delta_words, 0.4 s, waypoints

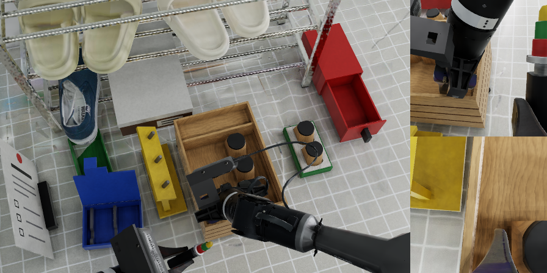R 36 882 294, -17 88 43, 92 -1 38, 54. L -38 766 149, 75 51 42, 41 15 -90, 16. Camera 997, 0 90 44, 100 0 0

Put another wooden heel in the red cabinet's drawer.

R right 1 up 1 away 2 tipaway 0 close 42 L right 0 close 16
